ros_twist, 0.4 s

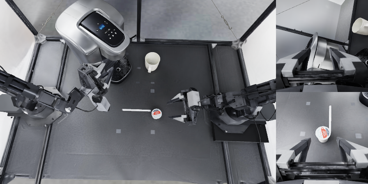R -15 -154 106, -5 84 -54, 100 6 0, 59. L 102 110 286, 81 -59 -3, -20 -23 -95, 44. Camera -216 -1 866, 35 0 -94, 3 -100 2

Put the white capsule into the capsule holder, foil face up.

right_twist: {linear: {x: 0.000, y: 0.000, z: 0.000}, angular: {x: 0.00, y: 0.00, z: 0.00}}
right_gripper: {position: 0.059}
left_twist: {linear: {x: 0.000, y: 0.001, z: 0.000}, angular: {x: 0.00, y: 0.01, z: 0.00}}
left_gripper: {position: 0.043}
